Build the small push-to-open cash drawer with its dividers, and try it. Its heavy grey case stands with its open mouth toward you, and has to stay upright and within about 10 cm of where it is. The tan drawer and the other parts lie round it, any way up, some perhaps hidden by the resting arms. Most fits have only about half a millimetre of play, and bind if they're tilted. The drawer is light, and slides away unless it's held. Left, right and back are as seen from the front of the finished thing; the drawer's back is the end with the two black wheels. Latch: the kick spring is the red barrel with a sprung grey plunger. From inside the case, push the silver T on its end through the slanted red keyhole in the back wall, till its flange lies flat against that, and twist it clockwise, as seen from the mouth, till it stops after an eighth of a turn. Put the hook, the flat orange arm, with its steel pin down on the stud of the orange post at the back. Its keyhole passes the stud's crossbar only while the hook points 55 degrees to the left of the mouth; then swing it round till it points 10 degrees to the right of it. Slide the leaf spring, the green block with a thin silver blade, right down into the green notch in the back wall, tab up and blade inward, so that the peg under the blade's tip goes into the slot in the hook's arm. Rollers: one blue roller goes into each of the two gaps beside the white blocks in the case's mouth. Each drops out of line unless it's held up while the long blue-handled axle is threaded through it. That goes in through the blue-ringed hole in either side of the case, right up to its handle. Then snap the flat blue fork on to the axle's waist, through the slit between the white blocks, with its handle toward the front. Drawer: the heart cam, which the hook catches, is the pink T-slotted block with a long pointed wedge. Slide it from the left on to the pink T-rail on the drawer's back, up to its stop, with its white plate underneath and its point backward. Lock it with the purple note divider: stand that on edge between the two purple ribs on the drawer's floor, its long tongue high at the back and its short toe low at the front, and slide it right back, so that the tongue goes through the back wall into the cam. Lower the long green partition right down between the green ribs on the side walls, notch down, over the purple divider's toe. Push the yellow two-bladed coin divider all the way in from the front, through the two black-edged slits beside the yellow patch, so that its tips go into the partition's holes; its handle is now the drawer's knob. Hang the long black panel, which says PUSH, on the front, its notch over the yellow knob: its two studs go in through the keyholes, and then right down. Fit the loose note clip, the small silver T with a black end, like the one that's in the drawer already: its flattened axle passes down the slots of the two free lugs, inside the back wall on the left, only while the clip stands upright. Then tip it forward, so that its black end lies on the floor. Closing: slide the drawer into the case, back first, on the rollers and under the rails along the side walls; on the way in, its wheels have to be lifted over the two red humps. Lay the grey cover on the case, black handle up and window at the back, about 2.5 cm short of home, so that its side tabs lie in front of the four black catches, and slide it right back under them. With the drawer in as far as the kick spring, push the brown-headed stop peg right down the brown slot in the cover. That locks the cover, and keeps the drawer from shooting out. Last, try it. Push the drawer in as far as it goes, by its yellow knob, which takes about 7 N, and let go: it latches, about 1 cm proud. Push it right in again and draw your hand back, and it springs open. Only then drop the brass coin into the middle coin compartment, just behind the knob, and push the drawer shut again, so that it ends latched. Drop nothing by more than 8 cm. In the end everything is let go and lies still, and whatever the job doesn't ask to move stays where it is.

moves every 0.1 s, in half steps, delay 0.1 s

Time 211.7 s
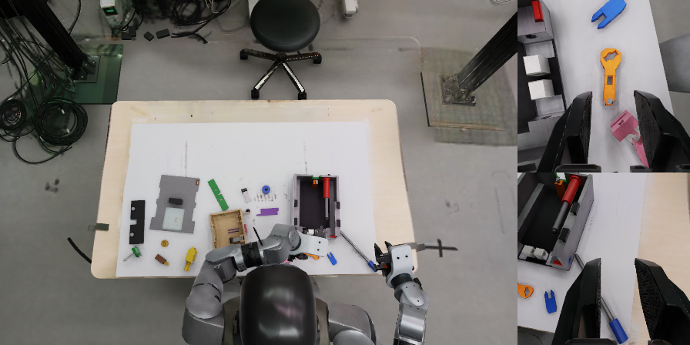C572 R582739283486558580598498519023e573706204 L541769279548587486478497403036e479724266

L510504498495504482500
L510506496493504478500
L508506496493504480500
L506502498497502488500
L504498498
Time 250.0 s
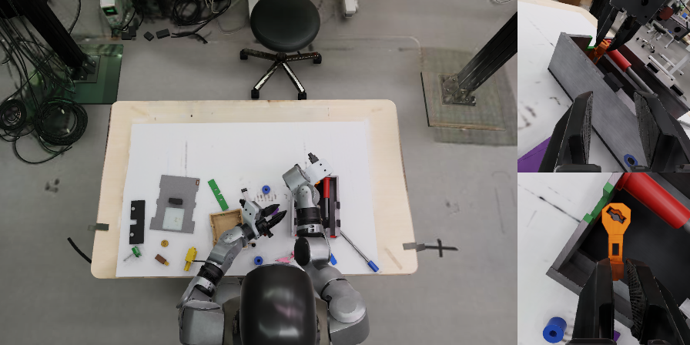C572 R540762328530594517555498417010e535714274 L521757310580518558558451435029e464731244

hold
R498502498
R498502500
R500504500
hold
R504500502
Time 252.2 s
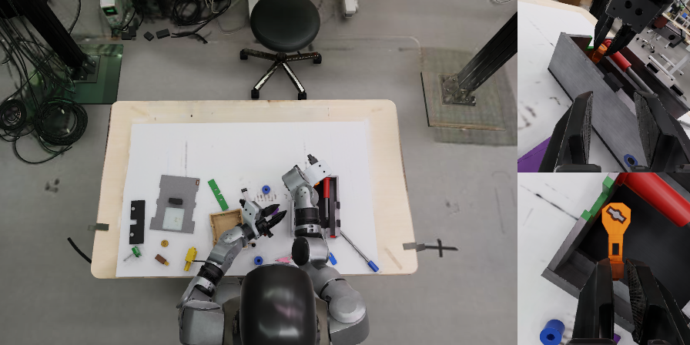C572 R540764328530594518555498417010e534714274 L521757310580518558558451435029e464731244

R500508500
R500504500
hold
hold
R504502496500484500490
R506502494500468500490
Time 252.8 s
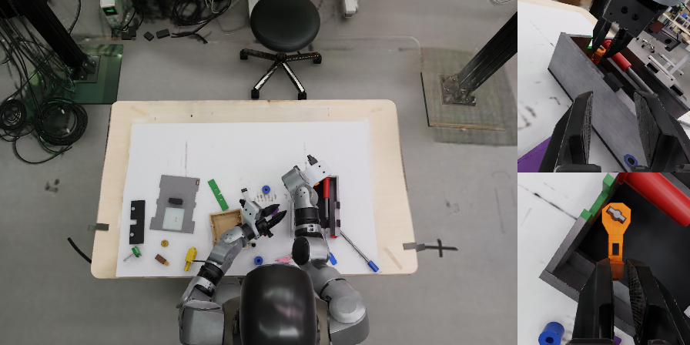C572 R540765328530594518556498417010e534714274 L521757310580518558558451435029e464731244

R508500492500456500490
R510500490500454500490
R512500491500454500490
R512500491500454500490
R512500491500454502490
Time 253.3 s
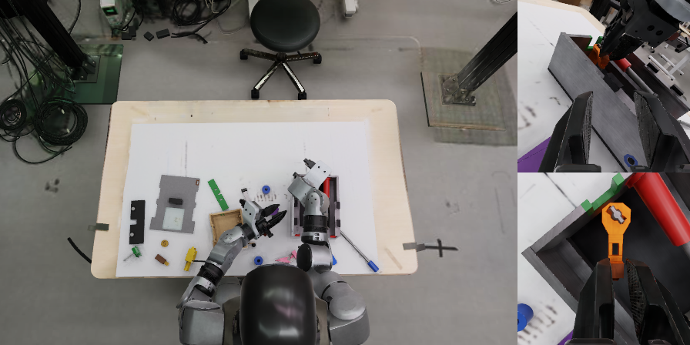C572 R542765326524594526579497439010e538718271 L521757310580518558558451435029e464731244

R514500491500454502490
R514500493500454502490
R512500493500454502490
R512502495500454502490
R516500497500456500490
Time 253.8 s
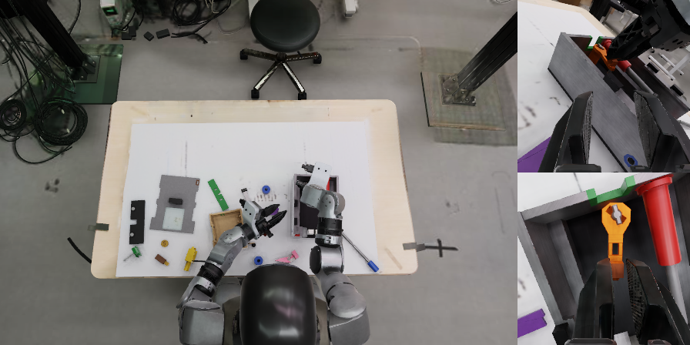C572 R544765324513594532596497471010e546720270 L521757310580518558558451435029e464731244

R518500497500456500490
R514502497500458502490
R514502499500458502490
R512502499500458502490
R506502498498472502490
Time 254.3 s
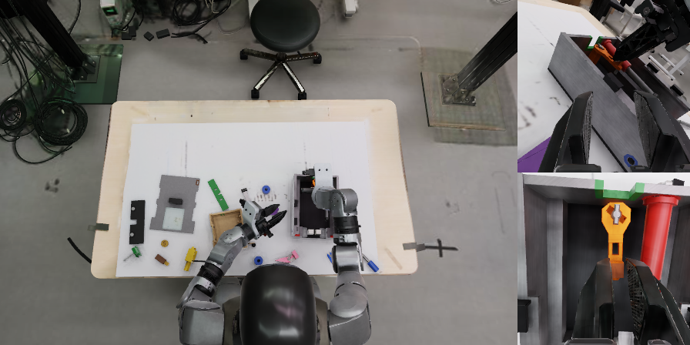C572 R547765324501594534600497506010e557718271 L521757310580518558558451435029e464731244

R498502498498488502490
hold
hold
hold
R502500500500502502514
R500500500500500500513
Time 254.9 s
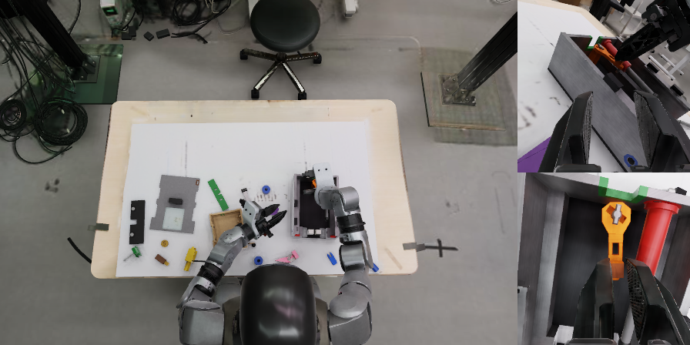C572 R548765324499594534599496516011e560716271 L521757310580518558558451435029e464731244

R500498500500500500510
hold
hold
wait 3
R500488498
R500478494
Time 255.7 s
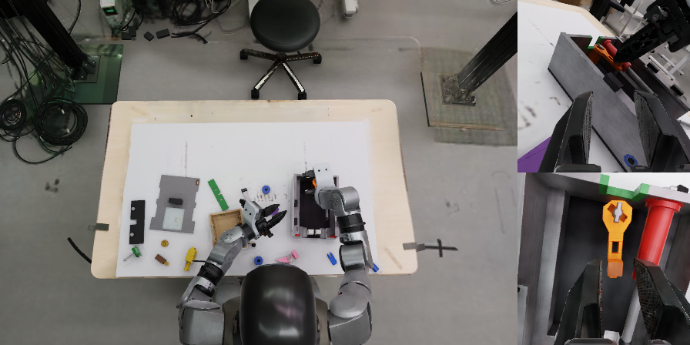C572 R548765323498594533599496516022e560716271 L521757310580518558558451435029e464731244

R499464488
R499460480
R501474484
R498488490
R500500494
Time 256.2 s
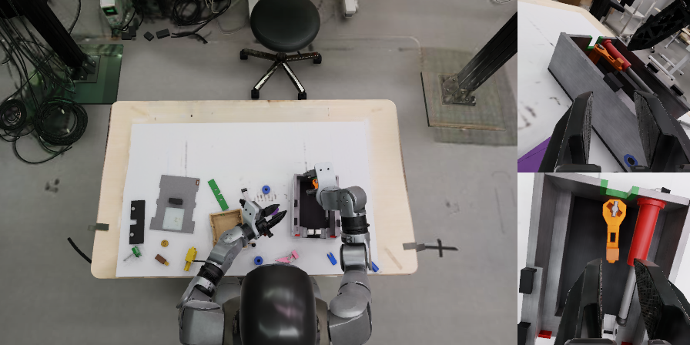C572 R548758322498594534599496516022e560716271 L521757310580518558558451435029e464731244

R502502496
R502502496
R502502496
R502502496
R502502496
R502502498
R502502498
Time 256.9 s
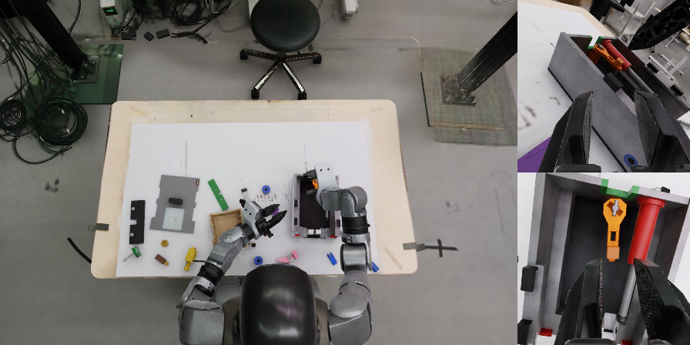C572 R548758321498594534599496516022e561716271 L521757310580518558558451435029e464731244

R502504498
R502504498
R502504498
R504502498
R504502498
R502504492514504501495
R500504490528508505495
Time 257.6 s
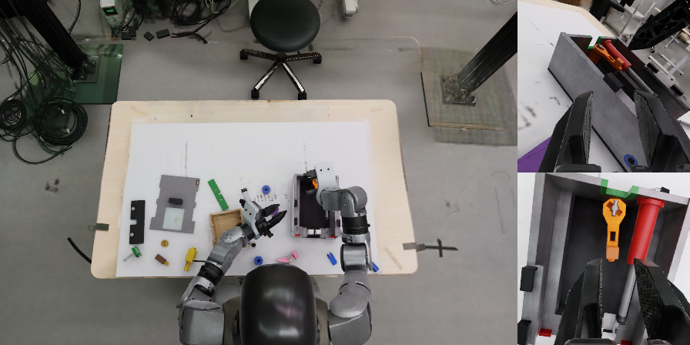C572 R548758321499594535599496516021e561717269 L521757310580518558558451435029e464731244

R496500492540510506500
R492490498544508508500
R492492498544508508500e530524424
R492490500544508508500e526518425
R494492500530506505500
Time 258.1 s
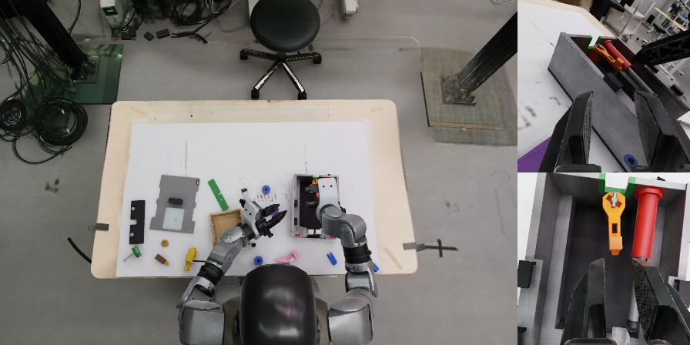C572 R548760318498582558600497508017e565724255 L521757310580518558558451435029e464731244

R492492504516502503500
R498494504
hold
R502502498
R502502498
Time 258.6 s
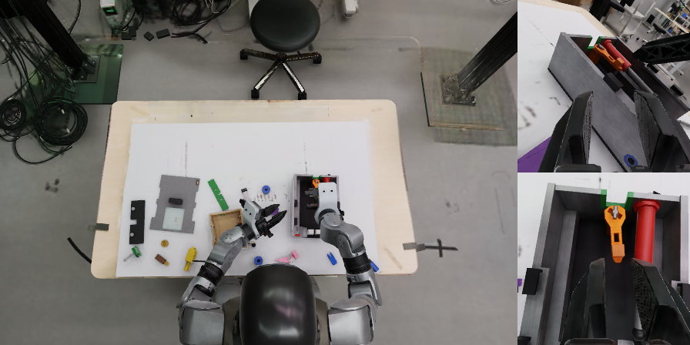C572 R547759319497575566600498506017e566725251 L521757310580518558558451435029e464731244

R502502498
R502504498
R502502498
R502502498
R502504496
R502504496
R502504496
R504516508500498498500
R505528518500494498500
R507528516
R507524516500496498500
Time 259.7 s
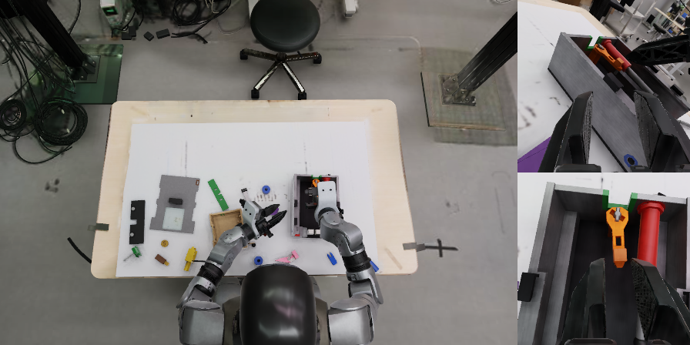C572 R547761320496575566600498508017e567725251 L521757310580518558558451435029e464731244

R505522516
R509520516500496498500
R507516512
R506514510
R505514512
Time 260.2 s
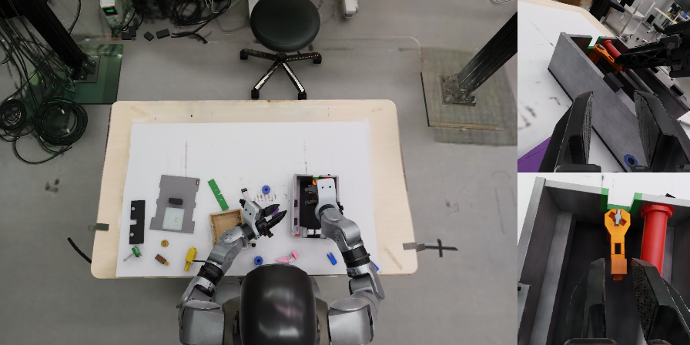C572 R547765323494575565599498511017e567724253 L521757310580518558558451435029e464731244

R502510510
R502510510
R500510510
R500508508
R500504504
